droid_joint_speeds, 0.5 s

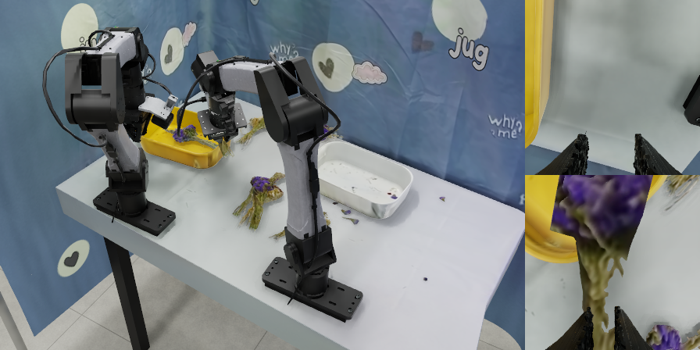R joints 61 103 81 -46 8 11, 220 123 119, 29 24 -93, 74 -67 5, 14. L joints 30 63 50 -77 0 104, 132 306 122, -1 0 -100, -97 -26 1, 30. Camera -685 -513 927, 66 38 -64, 50 -87 0

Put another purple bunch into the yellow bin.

[-0.05, 0.47, 0.67, -0.22, -0.30, -0.67, 0.86, 0.00, 0.00, 0.00, 0.00, 0.00, 0.00, 0.68]
